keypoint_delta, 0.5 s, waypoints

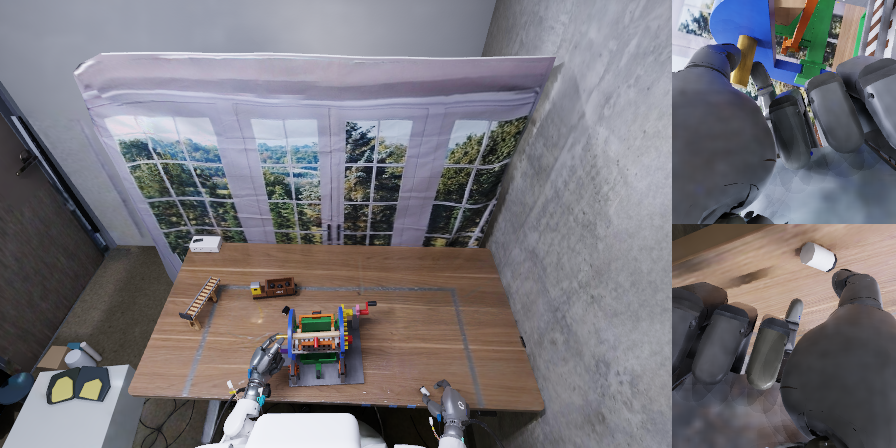R 308 1262 432, -27 87 42, -84 0 -54, 36, tips -74 -139 227, -72 -184 229, -35 -148 128, -15 -150 123, 1 -156 117. L -193 1101 555, 77 -44 46, -8 66 75, 12, tips -53 160 216, -54 181 218, -27 155 120, -5 155 118, 13 161 109. Camera 1312, -1 71 70, 100 1 0

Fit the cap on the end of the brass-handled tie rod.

R496529506500500501494499495t500500500i500500500m500500500 L500500500501492491499508509t500500500i500499500m500500500l500500500
